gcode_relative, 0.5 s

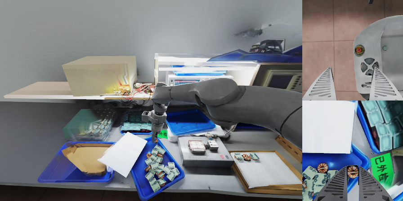R 618 3 57, 11 8 -99, 93 -35 7, 32. L 88 273 -229, 10 5 -99, -7 -100 -6, 119. Base. Camera 46 25 676, 87 0 -49, 0 -100 0

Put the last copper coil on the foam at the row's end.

T1 G91 G1 X0.3 Y-0.3 Z26.6 A-0.1 B-0.1 C0.0 S25.1
